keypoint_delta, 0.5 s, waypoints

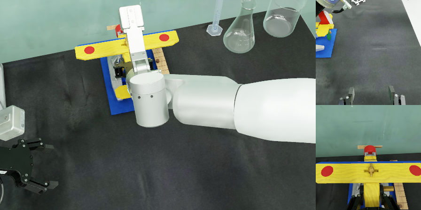R -62 714 559, -19 58 79, 97 1 23, 30. L -213 707 298, 70 69 18, 25 0 -97, 70. Camera 821, 0 85 53, 100 0 0

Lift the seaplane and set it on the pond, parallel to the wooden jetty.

R506512498524494509465494496 L500500500501500495499500504
